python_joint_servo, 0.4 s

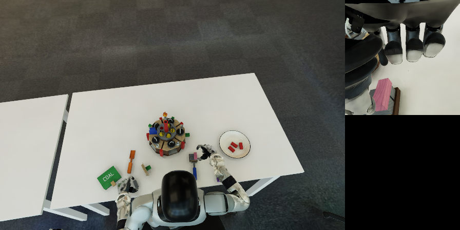R joints -6 -49 25 -19 -22 27 23, 301 -128 63, 0 51 -86, -100 1 0, 51, tips -16 -65 138, -16 -130 135, 2 -82 86, 16 -84 82, 28 -86 76. L joints 49 26 9 -28 34 9 -12, 157 233 12, 28 -57 -78, 89 45 -2, 51, tips 13 65 139, 10 130 135, 17 82 84, 30 83 78, 44 87 71. Camera -136 10 1121, 56 0 -83, -2 -100 -2
right.servo_j([-0.107, -0.847, 0.430, -0.329, -0.392, 0.470, 0.406])
right.gripper.move(0.051)
right.move_thumb(-0.016, -0.065, 0.138)
right.move_index(-0.016, -0.130, 0.135)
right.move_middle(0.002, -0.082, 0.086)
right.move_ring(0.016, -0.084, 0.082)
right.move_little(0.028, -0.086, 0.076)
left.servo_j([0.856, 0.458, 0.152, -0.483, 0.594, 0.150, -0.216])
left.gripper.move(0.051)
left.move_thumb(0.013, 0.065, 0.139)
left.move_index(0.010, 0.130, 0.135)
left.move_middle(0.017, 0.082, 0.084)
left.move_ring(0.030, 0.083, 0.078)
left.move_little(0.044, 0.087, 0.071)

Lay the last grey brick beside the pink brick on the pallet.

right.gripper.move(0.054)
right.move_thumb(-0.015, -0.066, 0.138)
right.move_index(-0.016, -0.129, 0.135)
left.servo_j([0.845, 0.451, 0.137, -0.461, 0.608, 0.147, -0.202])
left.gripper.move(0.050)
left.move_thumb(0.013, 0.066, 0.138)
left.move_index(0.010, 0.129, 0.135)
